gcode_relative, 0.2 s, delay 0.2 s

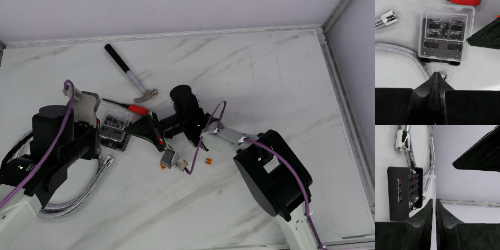R 388 122 71, -31 94 -12, 3 13 99, 5. L 362 199 112, 64 -20 -74, -28 -96 1, 0. Camera 142 -10 763, 34 -4 -94, -8 -100 1

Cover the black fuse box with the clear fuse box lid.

T1 G91 G1 X0.0 Y0.0 Z0.0 A0.0 B0.0 C0.0 S0.0
